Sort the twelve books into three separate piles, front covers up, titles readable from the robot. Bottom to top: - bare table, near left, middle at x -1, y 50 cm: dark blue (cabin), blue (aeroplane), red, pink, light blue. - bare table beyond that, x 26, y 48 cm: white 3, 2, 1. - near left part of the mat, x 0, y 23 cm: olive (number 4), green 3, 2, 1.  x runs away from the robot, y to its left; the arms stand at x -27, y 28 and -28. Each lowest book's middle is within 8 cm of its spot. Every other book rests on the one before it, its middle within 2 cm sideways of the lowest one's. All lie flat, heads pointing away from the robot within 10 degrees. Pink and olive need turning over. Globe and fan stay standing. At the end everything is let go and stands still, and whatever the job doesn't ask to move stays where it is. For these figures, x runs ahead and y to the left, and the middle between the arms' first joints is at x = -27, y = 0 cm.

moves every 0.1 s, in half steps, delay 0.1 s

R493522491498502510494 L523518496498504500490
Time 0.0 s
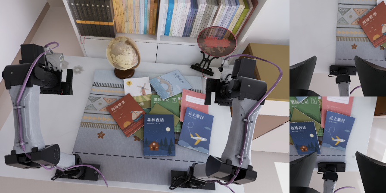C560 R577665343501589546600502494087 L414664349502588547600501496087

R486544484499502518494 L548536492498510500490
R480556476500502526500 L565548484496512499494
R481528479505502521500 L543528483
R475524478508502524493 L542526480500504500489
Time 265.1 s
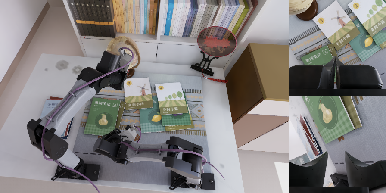C560 R455722320470568567553570453038 L477681372536575556585498448000

R496452489495492503500
R498456489496494501500
R497456491496494499500
R497456491496494501500
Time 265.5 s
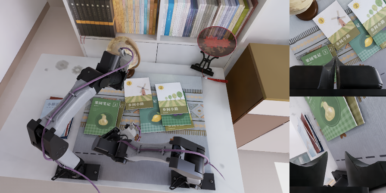C560 R455719319471569566555568452038 L477681372536575556585498448000

R495460491495494503500
R499468492497494504500
R499472494497494504500
R501474494497494504500
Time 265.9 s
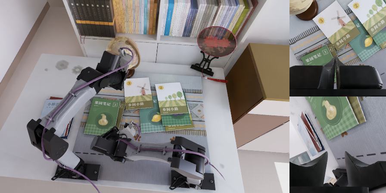C560 R455718319470570565555568452038 L477681372536575556585498448000

R501474494497494504500
R501474494
R501480496
R500490498
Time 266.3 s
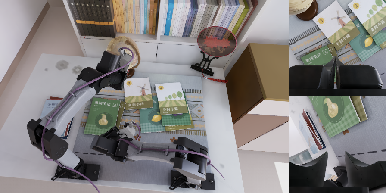C560 R454715318467570564555569452038 L477681372536575556585498448000

hold
hold
hold
hold
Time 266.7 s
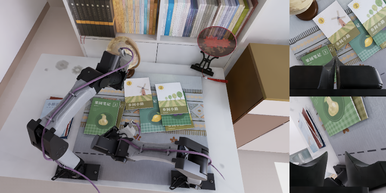C560 R454714317467570563556568453038 L477681372536575556585498448000

hold
L475518504493494505500
L450534506487490508500
L434548507480486511500
L422556507478484513500
L424562506476486512500
L427568502474486512500
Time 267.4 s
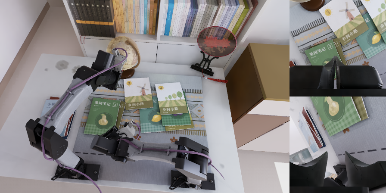C560 R454714317467570563556568453038 L465686373527581552589499455000

L427570500472486512500
L428576496470486509500
L430578495470488509500
L429576490468488509500
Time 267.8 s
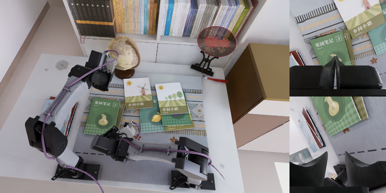C560 R454714317467570563556568453038 L452694372518587545593500464000

L429576486468488509500
L432574485470488507500
L430574480468488507500
L429574476469486505500
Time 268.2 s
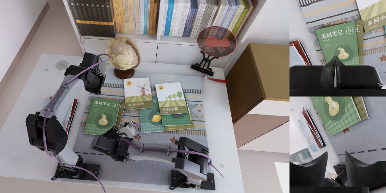C560 R454714317467570563556568453038 L441702370511593535596500471000

L431572477469486505500
L434572473467486505500
L434572471467488503500
L436570469469488503500
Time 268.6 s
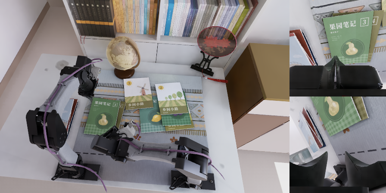C560 R454714317467570563556568453038 L430711366506597524598500479000

L456554474475492502500
L465546476478494500500
L467542476480494501500
L463544476478492500500
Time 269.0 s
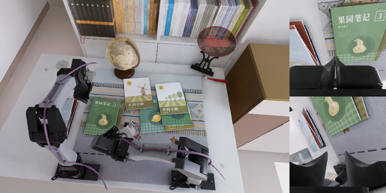C560 R454714317467570563556568453038 L423716363504598517598499483000

L469544477478492500500
L475540480482494501500
L479536480482494501500
L479532482484494501500
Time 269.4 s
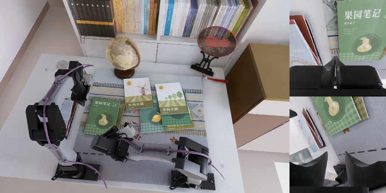C560 R454714317467570563556568453038 L420719361503599512599499485000

L479532482484494501500
L477532480484494501500
L479532480484496501500
L482530485486496502500
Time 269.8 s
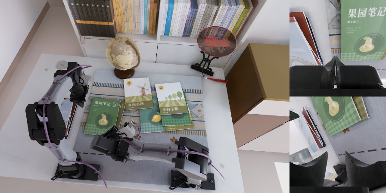C560 R454714317467570563556568453038 L418720360503599510599498487000

L486526488486498500500
L490524488488498500500
L490522488488498500500
L492520489488496500500
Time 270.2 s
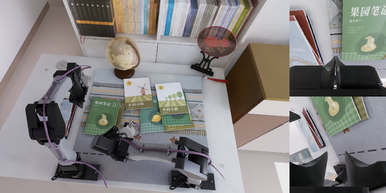C560 R454714317467570563556568453038 L418721360503600509599498487000

L491520490488496500500
L493516493492498501500
L494508497
hold
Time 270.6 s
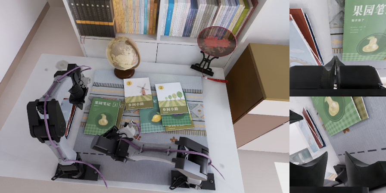C560 R454714317467570563556568453038 L417723359503600505599498488000

hold
hold
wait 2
L497530491
L496552487
